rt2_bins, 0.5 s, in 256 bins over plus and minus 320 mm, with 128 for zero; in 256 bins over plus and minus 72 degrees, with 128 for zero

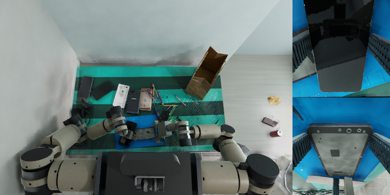R 215 -33 12, -5 45 -89, -99 -11 0, 72. L 195 127 22, 1 0 -100, 32 95 0, 70. Camera 72 13 1226, 30 0 -95, 2 -100 1

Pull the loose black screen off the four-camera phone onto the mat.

0 128 128 128 128 128 128 54 127 135 126 127 128 165 55
